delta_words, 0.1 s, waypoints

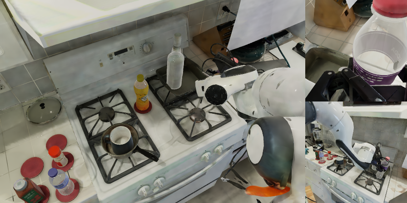R 311 757 726, 33 55 76, 82 24 -52, 64. Camera 959, 0 79 61, 100 0 0

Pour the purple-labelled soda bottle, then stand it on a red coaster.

R left 71 up 19 near 43 tipaway 2 ccw 3 tipleft 3 close 40
